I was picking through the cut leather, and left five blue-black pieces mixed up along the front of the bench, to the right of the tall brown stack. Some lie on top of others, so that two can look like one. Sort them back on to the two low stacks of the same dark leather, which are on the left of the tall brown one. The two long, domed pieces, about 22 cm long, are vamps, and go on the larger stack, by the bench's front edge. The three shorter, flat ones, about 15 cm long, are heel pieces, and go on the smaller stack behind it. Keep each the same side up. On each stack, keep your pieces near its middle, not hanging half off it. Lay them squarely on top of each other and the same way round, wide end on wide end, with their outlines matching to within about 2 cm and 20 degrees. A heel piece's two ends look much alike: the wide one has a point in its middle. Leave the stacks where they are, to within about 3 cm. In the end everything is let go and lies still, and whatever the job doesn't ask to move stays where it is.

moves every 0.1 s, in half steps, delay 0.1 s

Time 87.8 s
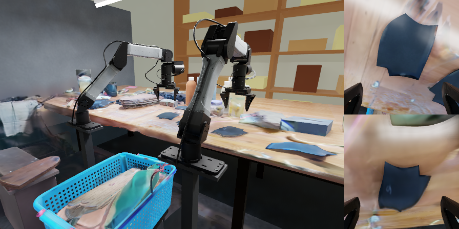C516 R576553461500600499577499436097 L492552514499600504598501480098

L507494489
L503498495
hold
hold
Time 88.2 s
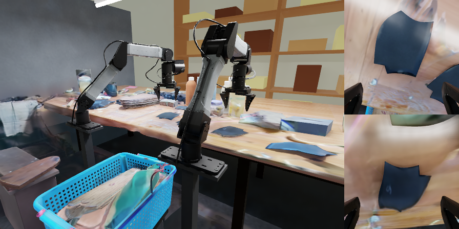C516 R576553461500600499577499436097 L493551513500600504598500479098

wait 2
R500512500 L497514490
R499526498 L495528481497500500500
R498554494501498502500 L485558460
R491580486 L482566447
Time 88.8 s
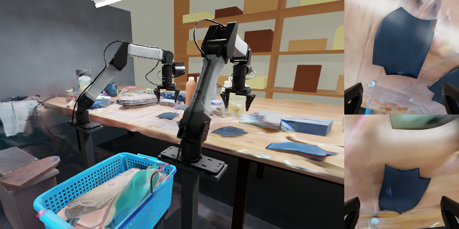C516 R578555463502600502577499436097 L493559511498600503598502478098

R488590482497496505500 L479564447
R486590483497496505500 L484554456499498496500
R486578483497496505500 L488536476501496494500
R485568481495498507500 L490524490501496494500
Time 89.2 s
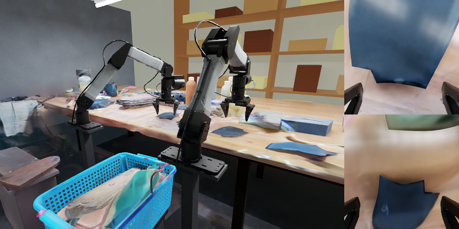C516 R577569462501600502577500437097 L491575503497600501598503478098

R487542485495498507500 L495502497
R487526487497498505500 L496488498
R488518489 L497482500
R488516489 L497482500
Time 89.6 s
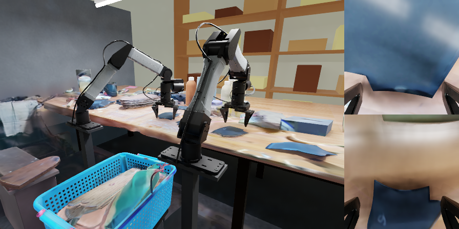C516 R577572461500600502577501437097 L490577503497600501598503479098

R490514488 L497482500
R491514489 L497482500
R492510491 L500482500
R496504495 L501484502
